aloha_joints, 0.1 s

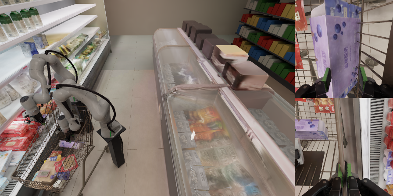R joints 26 13 10 -129 -5 139 1, 426 -90 309, -3 -4 -100, 63 -77 1, 10. L joints -47 39 -5 -143 -34 186 37, 291 95 92, 4 -5 -100, -80 -59 -1, 58. Camera 408 1348 1426, -57 -54 -62, -69 72 0
[-0.827, 0.678, -0.095, -2.502, -0.598, 3.245, 0.644, 0.67, 0.459, 0.229, 0.177, -2.255, -0.079, 2.426, 0.015, 0.11]

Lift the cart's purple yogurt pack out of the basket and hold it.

[-0.827, 0.678, -0.095, -2.503, -0.595, 3.246, 0.644, 0.70, 0.461, 0.261, 0.180, -2.222, -0.074, 2.471, 0.015, 0.00]
